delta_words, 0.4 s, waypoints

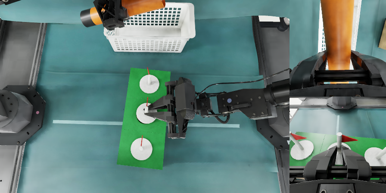R 3 554 120, -92 40 -1, -1 0 100, 7. L -57 475 406, 43 86 27, 8 26 -96, 46. Camera 690, -1 96 29, 100 1 0

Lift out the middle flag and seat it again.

R left 2 up 2 near 2 tipleft 1 close 7 L right 4 down 8 away 24 tipnear 1 cw 1 tipleft 5 close 46
